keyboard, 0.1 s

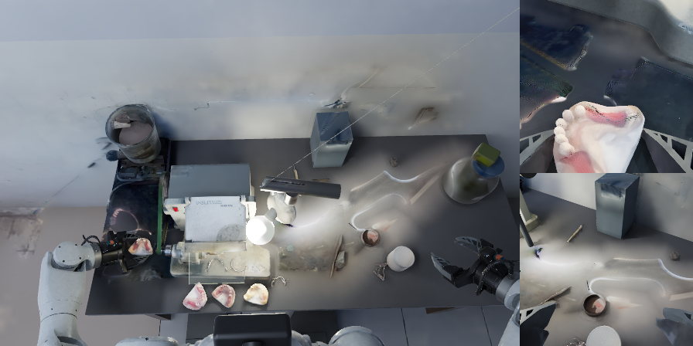R 485 953 239, -42 59 69, 86 1 52, 79. L -404 1241 319, 64 70 33, 46 0 -89, 62. Camera 1251, 0 90 44, 100 0 0

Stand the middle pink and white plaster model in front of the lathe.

L> a3 r12 x41
